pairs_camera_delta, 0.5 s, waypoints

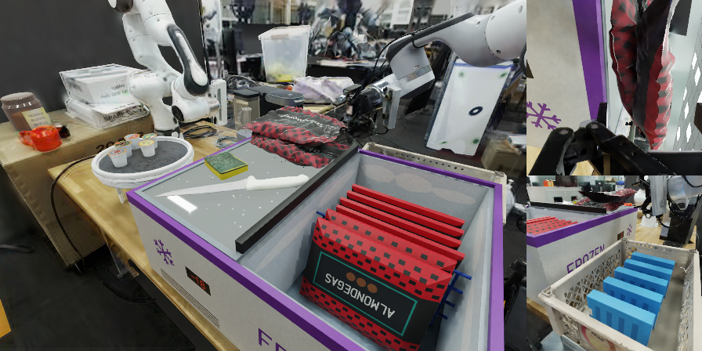R 227 -185 804, -83 45 -32, -17 -76 -63, 80. Camera 553, -1 -87 -50

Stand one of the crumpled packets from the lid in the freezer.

position x=-21 y=+1 z=-3 rotation rx=-5.0 ry=-1.2 rz=-0.2 grip=-1
